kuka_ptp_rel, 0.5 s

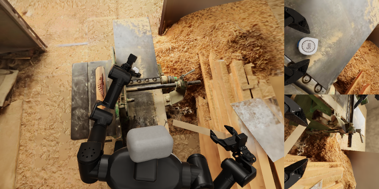R joints 32 -8 -60 -140 -1 44 77, 268 -451 109, 75 29 -59, 37 -93 1, 92. L joints -52 8 -24 -69 -1 74 -28, 667 113 20, 49 -29 -82, -50 -86 0, 77. Camera 64 24 1174, 34 2 -94, 8 -100 1

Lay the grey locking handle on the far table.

R: PTP_REL {A1 -2.95, A2 -16.05, A3 10.14, A4 0.76, A5 1.34, A6 -4.64, A7 -3.28}
R: GRIP(83.6)
L: PTP_REL {A1 13.57, A2 7.79, A3 8.79, A4 -33.46, A5 2.19, A6 7.94, A7 -1.87}
L: GRIP(77.7)
